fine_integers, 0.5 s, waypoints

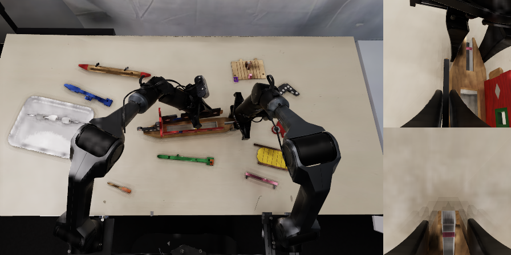R 356 -162 28, -3 26 -97, -99 -11 0, 35. L 381 -72 73, -1 -73 -68, -97 -16 19, 5. Camera 7 2 933, 34 -2 -94, 0 -100 2
35567,-16179,2839,-22023,19665,2940,3493,38133,-7249,7291,18957,-14885,6365,472

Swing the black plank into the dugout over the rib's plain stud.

35561,-16162,2839,-22043,19641,2939,0,37160,-7562,7110,18449,-15464,5971,0
